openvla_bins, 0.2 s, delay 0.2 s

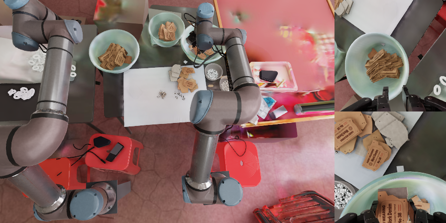R 181 -377 1150, 4 24 97, -62 -76 21, 51. L -441 -352 928, 19 7 98, -74 67 9, 25. Camera 1108, 4 -30 -95

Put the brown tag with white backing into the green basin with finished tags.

134 118 155 129 129 125 118 128 128 128 128 128 128 72
